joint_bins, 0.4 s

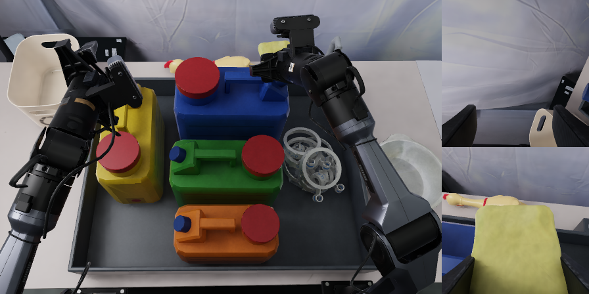R joints 24 106 -114 -10 62 18, 464 -122 347, 69 12 -72, 13 -99 -3, 63. L joints -18 76 -79 29 34 43, 401 223 426, 94 -1 -33, -32 -26 -91, 61. Camera 2 23 920, 42 -2 -91, -2 -100 1

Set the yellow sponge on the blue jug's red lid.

150 144 108 122 127 131 150 128 128 128 128 128 128 159
